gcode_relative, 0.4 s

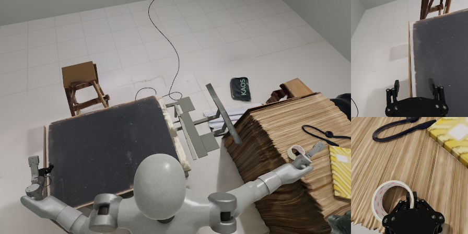R 359 -845 83, 43 -57 -71, -80 -61 1, 8. L 288 733 86, 72 38 -58, 32 -93 -20, 70. Camera -98 -23 1304, 52 -2 -86, -1 -100 2

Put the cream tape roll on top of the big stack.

T1 G91 G1 X0.4 Y0.8 Z-1.5 A-0.5 B0.0 C-0.1 S35.6
T2 G91 G1 X0.0 Y0.0 Z0.0 A0.0 B0.0 C0.0 S70.6
